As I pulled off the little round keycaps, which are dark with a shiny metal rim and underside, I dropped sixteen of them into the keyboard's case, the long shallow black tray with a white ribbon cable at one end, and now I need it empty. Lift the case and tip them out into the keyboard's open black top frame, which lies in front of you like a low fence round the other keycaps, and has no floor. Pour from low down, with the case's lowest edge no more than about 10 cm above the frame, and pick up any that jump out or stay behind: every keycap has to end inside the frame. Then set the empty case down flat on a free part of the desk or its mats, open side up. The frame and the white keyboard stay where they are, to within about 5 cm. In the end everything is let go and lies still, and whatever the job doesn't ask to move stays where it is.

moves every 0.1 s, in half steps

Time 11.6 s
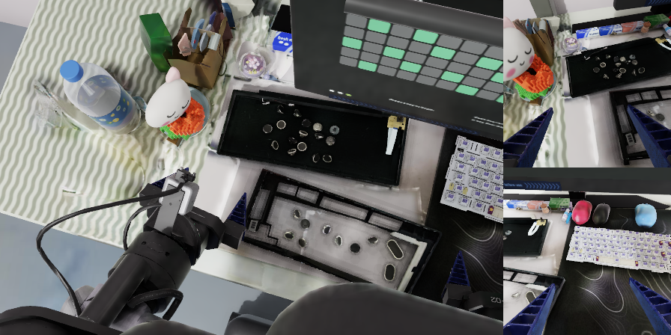C575 R571690260511557582599499487104e555628141 L465689290534556576591502458104e419628178

R474502518500490500490 L480496498
R450506534500482500490 L461492495
R439506541500478500495 L453490495
R463504524498486501500 L472494496
R461504524498486501489 L470494497
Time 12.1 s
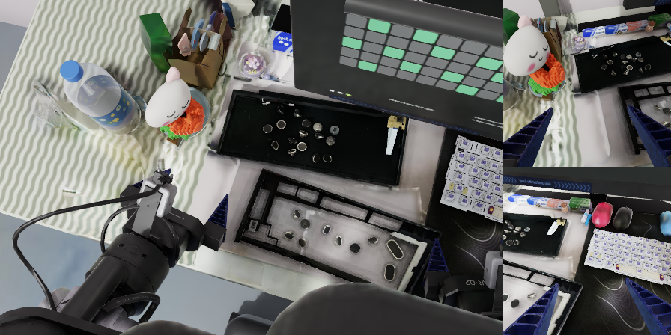C575 R561691267500557582600499501091e559633146 L458688289534555576591502458104e412623179

R445508533500480500489 L459490496
R437508540500476500495 L453490495
R463506522498486501500 L472496496
R463504524500484500489 L469496495
R447510533498478499489 L457492494
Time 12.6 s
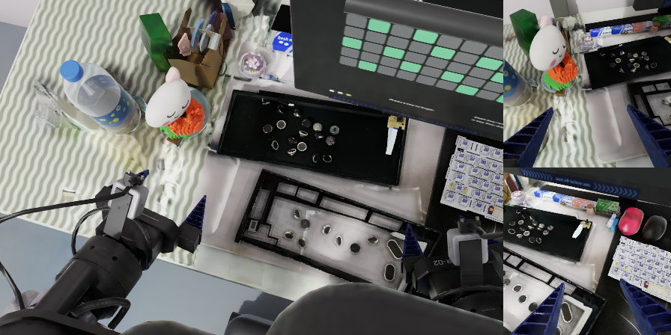C575 R549693274486558580598498518076e565640155 L448685288534555576591501458104e404615180

R439510539499476498494 L450492494
R439510539500474500488 L448492493
R438512537498470501488 L446492493
R449510532498474501494 L452494493
R449512532499474498488 L474498495
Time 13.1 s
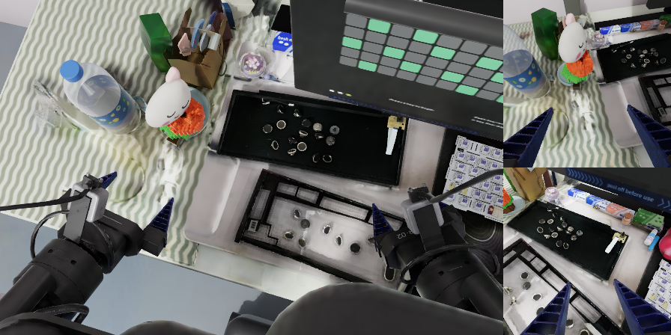C575 R534695284468558574591499541059e575647170 L437682287534555576591502458104e395603183

R443516534499470498489 L491500497
R456510526498476499494
R457514525498474499488
R445518531499466498488
R468510524501480498494
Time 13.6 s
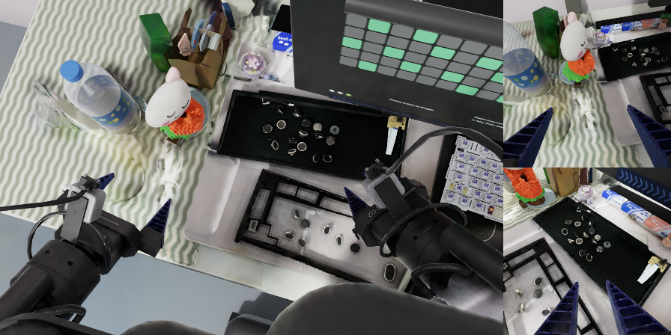C575 R521699292451560563578498562039e583649190 L436683287534556576591502458104e395603183

R468512520499478498488
R451520523498466501489
R453520533499462498492
R463522524497466497500
R480514516499480498500
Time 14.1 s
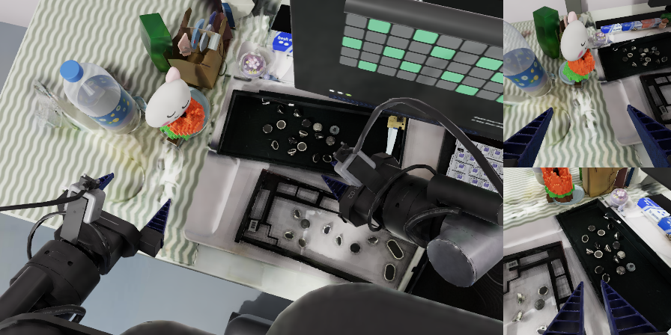C575 R510703297435560546557499582026e588646210 L436683287534556576591502458104e395602183

R484514511499482498500
R479516506498478499500
R481514512499480498500
R487512506499486498500
R490512503498488499500
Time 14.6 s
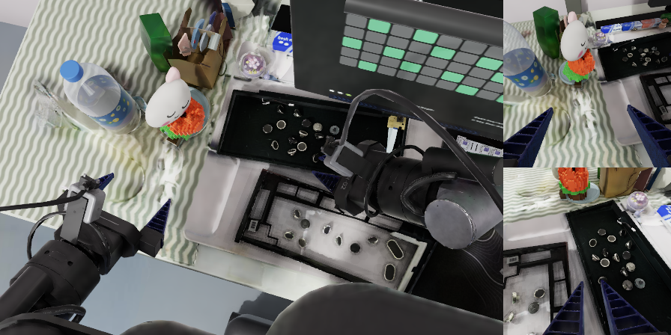C575 R505705299429561535543499590026e587643220 L436683287534556576591502458104e395602183

R492512500498488501500
R492510502500488500500
R492510502498488499500
R490508503498490499500e497486530
R492510502499490498500e498486530
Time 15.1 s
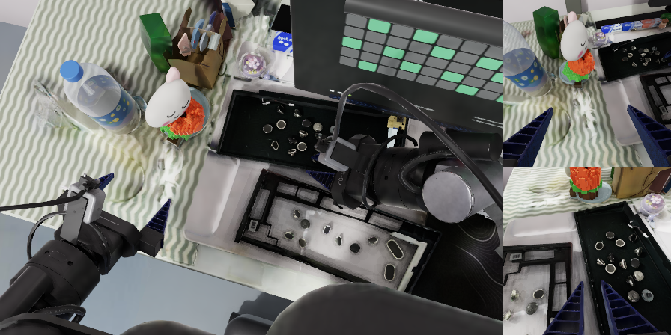C575 R503707300425561526533500594026e585641226 L436683287534556576591502458104e395602183

R498508501499492498500
hold
hold
hold
hold
R487516500500500500494
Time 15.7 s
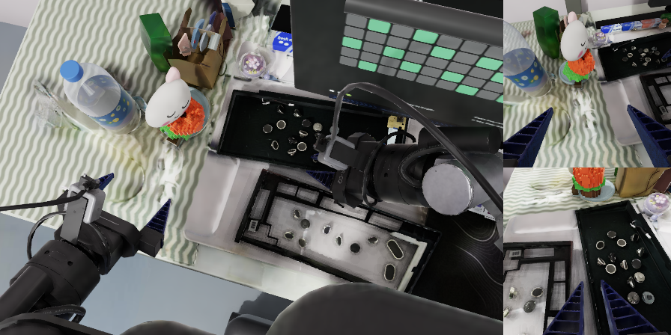C575 R502708300425562524531500595024e584641228 L436683287534556576591502458104e395602183

R475530501500500500494
R480532502500500500494
R490528503
R497518503
R497510503
